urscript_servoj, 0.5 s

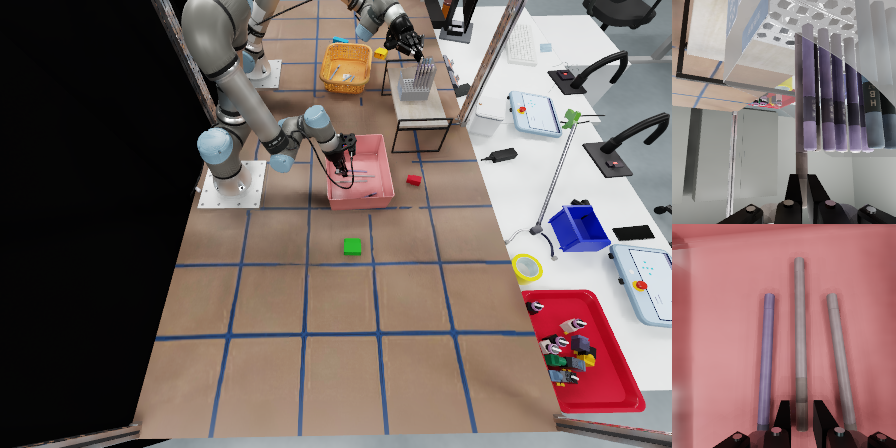R joints 77 -76 144 -178 -87 -9, 458 -327 22, 34 -2 -94, -5 -100 0, 17. L joints -92 -125 -88 -2 36 -150, 749 -4 316, 46 -82 -34, 87 49 0, 7. Camera 420 -1111 979, 0 49 -87, 100 -1 -1
servoj([1.3409, -1.3275, 2.5098, -3.1065, -1.5141, -0.1638]) # right
rq_move(204) # right
servoj([-1.6093, -2.1799, -1.5352, -0.0348, 0.6365, -2.6267]) # left
rq_move(235) # left

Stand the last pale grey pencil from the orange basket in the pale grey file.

servoj([1.3416, -1.3143, 2.5096, -3.1192, -1.5146, -0.1632]) # right
rq_move(205) # right
servoj([-1.6110, -2.1835, -1.5397, -0.0257, 0.6384, -2.6284]) # left
rq_move(254) # left
